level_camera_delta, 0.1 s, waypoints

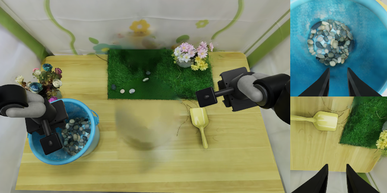R 228 489 170, 0 99 15, -25 -14 96, 26. L -281 545 83, -4 97 -24, -89 -14 -44, 25. Camera 731, -1 95 33, 100 2 0

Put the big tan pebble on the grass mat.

R500500501500500500499 L498520493497506498499
